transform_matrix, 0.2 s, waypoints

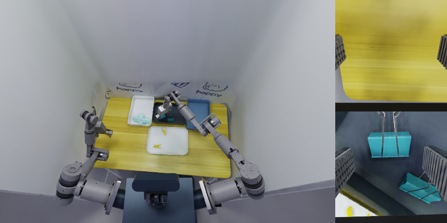R 570 11 57, 18 13 -98, 54 -84 -1, 65. L 376 422 117, -2 -2 -100, -4 -100 2, 81. Camera -81 -48 1289, 49 2 -87, 0 -100 -2
right matrix: 0.825 0.538 0.175 0.570 0.522 -0.843 0.128 0.011 0.217 -0.014 -0.976 0.057; gripper: 0.065
left matrix: 0.999 -0.038 -0.015 0.376 -0.038 -0.999 -0.017 0.422 -0.015 0.017 -1.000 0.117; gripper: 0.081

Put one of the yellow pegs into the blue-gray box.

right matrix: 0.881 0.455 0.132 0.550 0.447 -0.890 0.087 0.009 0.157 -0.017 -0.988 0.089; gripper: 0.067
left matrix: 0.999 -0.038 -0.015 0.376 -0.038 -0.999 -0.017 0.423 -0.014 0.018 -1.000 0.117
